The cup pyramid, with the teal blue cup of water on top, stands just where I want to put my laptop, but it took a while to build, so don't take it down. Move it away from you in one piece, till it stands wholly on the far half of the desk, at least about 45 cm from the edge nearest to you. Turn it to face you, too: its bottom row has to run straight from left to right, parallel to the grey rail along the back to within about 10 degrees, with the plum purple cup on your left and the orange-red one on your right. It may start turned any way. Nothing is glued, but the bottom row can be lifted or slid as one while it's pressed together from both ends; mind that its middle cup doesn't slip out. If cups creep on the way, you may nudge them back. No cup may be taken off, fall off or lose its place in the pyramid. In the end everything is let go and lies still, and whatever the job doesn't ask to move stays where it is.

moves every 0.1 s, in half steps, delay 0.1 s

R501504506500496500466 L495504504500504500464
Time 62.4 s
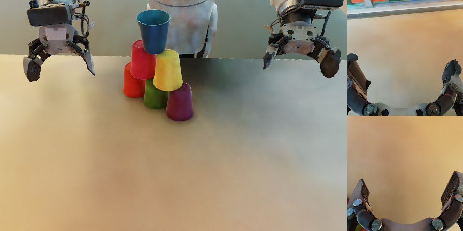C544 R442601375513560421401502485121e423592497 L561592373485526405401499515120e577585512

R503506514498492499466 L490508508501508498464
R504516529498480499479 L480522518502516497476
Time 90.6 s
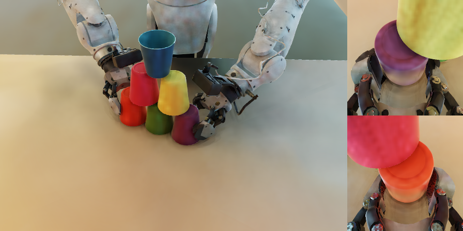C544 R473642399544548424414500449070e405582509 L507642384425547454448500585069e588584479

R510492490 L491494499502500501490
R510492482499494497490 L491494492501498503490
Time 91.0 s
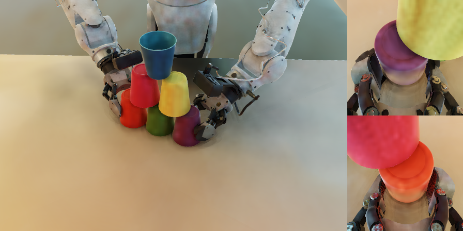C544 R474642397546548426415500447070e405583506 L507642383426548453447500585069e588584479

R508492474498496499490 L490494486501496503490
R510492475498494499490 L490494486
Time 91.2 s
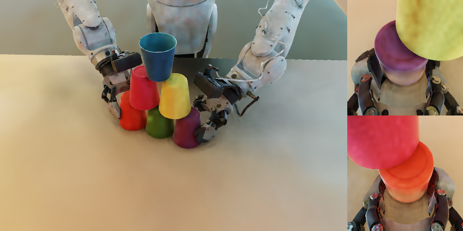C544 R473642394547548426416499446070e405583505 L508642381426548452445500584069e587584478

R510492475499494497490 L490494486501496503490
R511492476499494497490 L490494486
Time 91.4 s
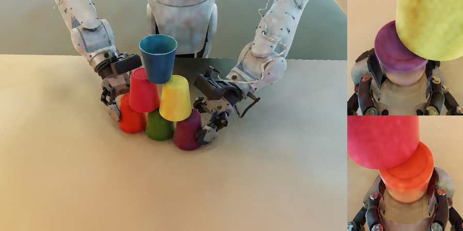C544 R474642392548548427417499444070e405584502 L508642380427548451444500583069e587584478

R511492476499494497490 L490494486499496502490
R511492476499494497490 L489494485
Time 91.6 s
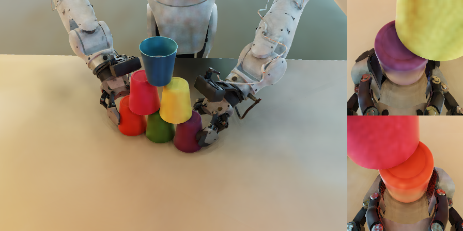C544 R474642390550549428418499443070e405584500 L508642378428548450442500582069e586584477

R511492476498494499490 L489494485501496503490
R511492476499494497490 L490494486
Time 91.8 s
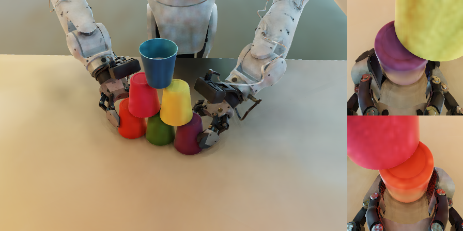C544 R474642387551549429419499442070e405585498 L508642376429548448441500581069e585584476

R511494476499494497490 L490494486499496504490
R511492476499494497490 L490494486
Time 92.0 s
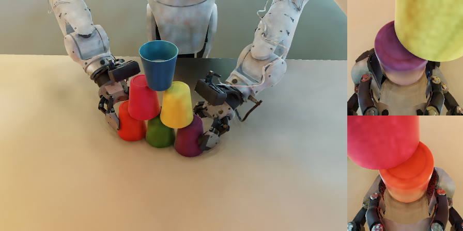C544 R474642385552549430420499440070e406585496 L509642374430548447440500580069e585584476

R513492477499494497490 L490494486501496503490
R513492477498494499490 L489494485
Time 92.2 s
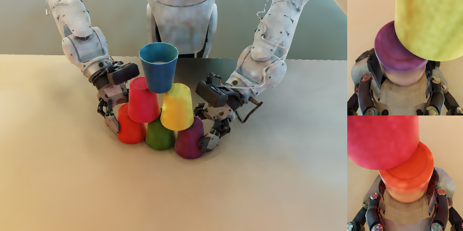C544 R474642383553549431421500439070e406585494 L509642373431548446438500579069e584584475

R513492477497494498490 L489492485501496503490
R513492477498494496490 L489492485
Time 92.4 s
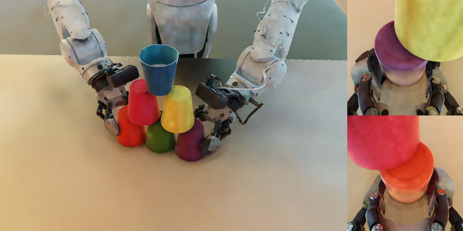C544 R474642381554549431422499438070e406586492 L509642371432548445437500578069e583584474

R513492477499494497490 L489494485499496502490
R513492477499494497490 L489492485
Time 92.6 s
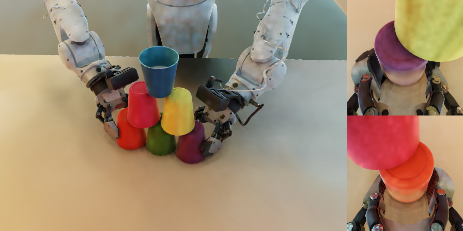C544 R474642378555548432423499437070e407586490 L510642369433548444436500577069e583585474

R513492477499494497490 L490492486499498504490
R515492479499494497490 L490494486499496504490
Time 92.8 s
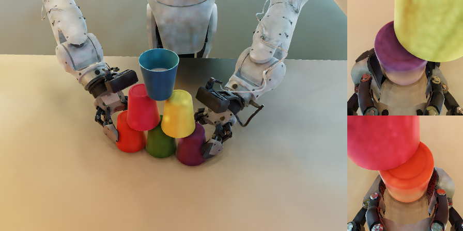C544 R474642376557548433424500435070e407586487 L510642368434548443435500576069e582585473

R513492477498494499490 L489494485
R513492477498494499490 L489492485501496503490
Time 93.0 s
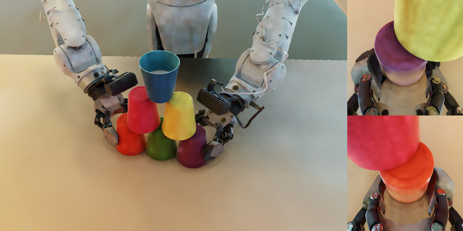C544 R474642374557548434425500434070e408586485 L510642366434548441433500575069e581585472

R515492479499494497490 L489492485
R515492479499494497490 L489492485501496503490
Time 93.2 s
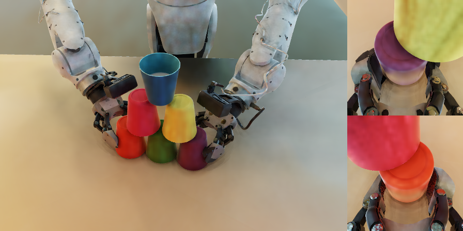C544 R474642372558549435426499433070e408586483 L510642365435548440432500573069e580585471

R515492479499494497490 L489492485
R516492477499494497490 L487492484498498503490
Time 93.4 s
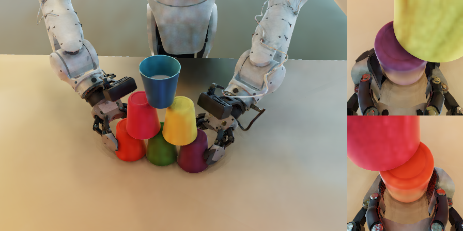C544 R474642370559549436427500432070e409586480 L511642363437548440431500572069e580585470

R516492477499494497490 L487492484498496503490
R515492479498492499490 L487492484
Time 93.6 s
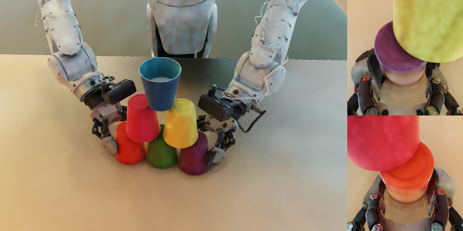C544 R475642367560549437428500431070e410586478 L511642361438548438430500571069e579584469

R515492479498492499490 L487492487501498503490
R516492477499494497490 L489492485501496503490
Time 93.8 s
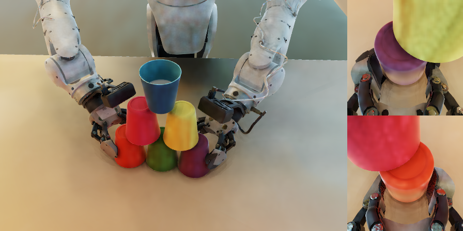C544 R475642365562549438429500429070e410586475 L511642360438548437429500570069e578584469

R516492477499494497490 L487492484
R516492480497494498490 L487492484499496504490
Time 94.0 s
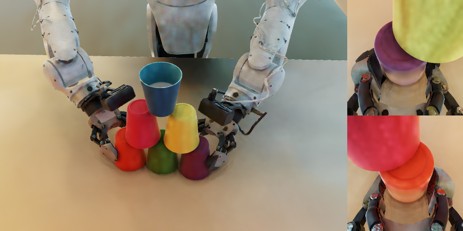C544 R475642363562549439430500428070e411586473 L511642358440548436428500569069e577584468

R516492480497494498490 L487492484
R516492480499492497490 L486492485499496504490
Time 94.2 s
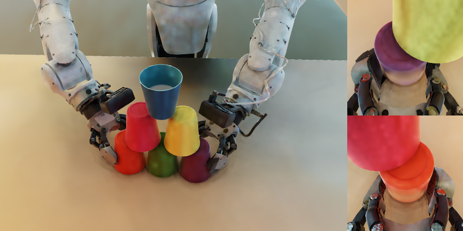C544 R475642361563548440431499427070e412585470 L512642356441548435426500568069e576584467

R517492478499492497490 L486492485
R517492478498494499490 L486492485499498502490
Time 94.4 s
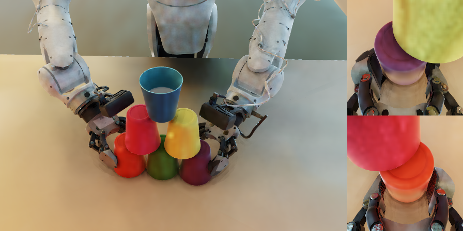C544 R475642358565548441433500426070e413585468 L512642355442548434425500566069e576584466

R517492478498492499490 L487492484499496502490
R517492478499492497490 L486492485
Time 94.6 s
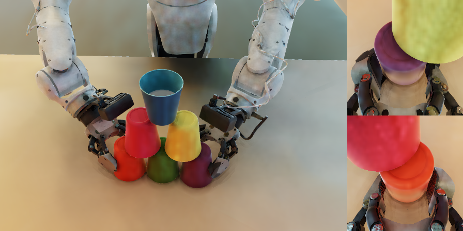C544 R475642356565548442434500425070e414584465 L512642353443548433424500565069e575584465

R517494478499494497490 L486492485499498504490
R519492479498494499490 L486492485499496504490
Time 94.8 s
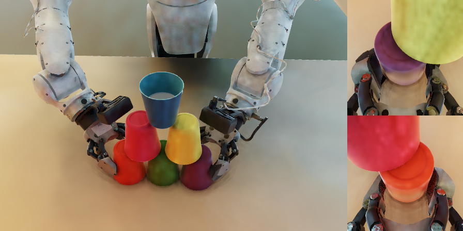C544 R475642354567548443435500424070e415583462 L512642351444548432423500564069e574583464

R518492481498492499490 L486492485
R518494481498492499490 L486492485499498504490
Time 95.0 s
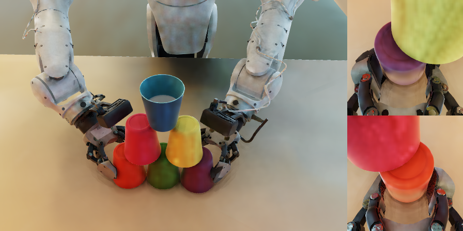C544 R476642351567548444436500423070e416583459 L513642350445548431422500563069e573583463

R519494479498492499490 L485492483499496504490
R519494479499492497490 L484492484
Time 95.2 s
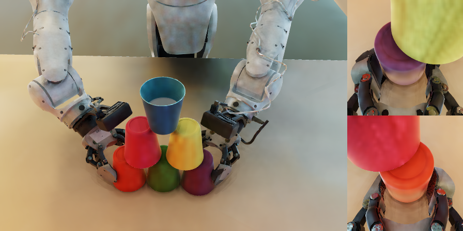C544 R476642349568548445437500422070e417581456 L513642348446548431421500561069e572583462

R518494481501492498490 L484492484501498503490
R518494488 L484492491
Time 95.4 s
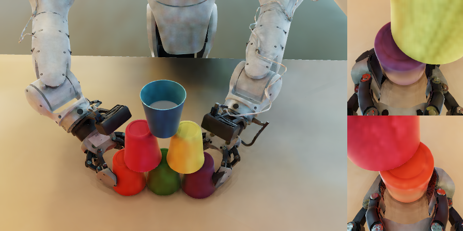C544 R476642347569548446439500421070e419580453 L513642346447548430420500560069e571582461

R517494492 L485492494
R517494492 L483492493498498503490
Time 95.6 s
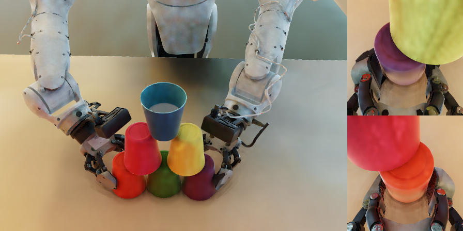C544 R476642346570548447439500420070e420579451 L513642345448548430420500560069e571582460

R517494492498494499490 L483492493
R517496497498494499490 L482494498
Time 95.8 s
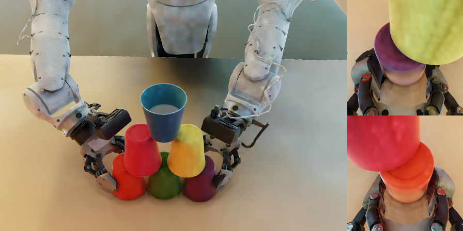C544 R476642345570548447440500420070e421578449 L513642344449548429419500558069e570582459

R513498499 L488496499
R509502501 L492498502
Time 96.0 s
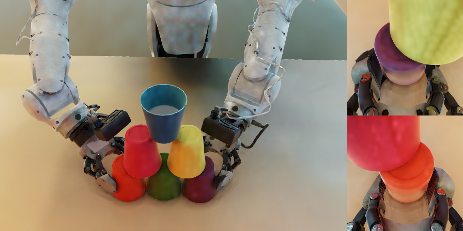C544 R476642344570548448440500420070e421578448 L513642344449547428419500558069e570582459

R505504503 L496500502
R501506506 L502502501
